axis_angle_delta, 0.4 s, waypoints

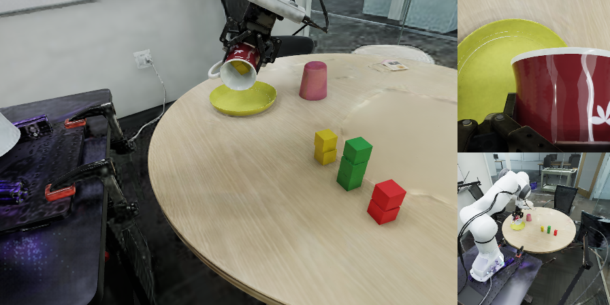R 529 175 98, -50 -7 -87, -83 33 45, 83. Camera 306 -496 375, 20 77 -61, 95 -31 -9

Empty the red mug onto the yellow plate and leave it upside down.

position: 1.8 3.6 -0.7; rotation: 0.96 -0.07 0.26 17.6; gripper: 4.3
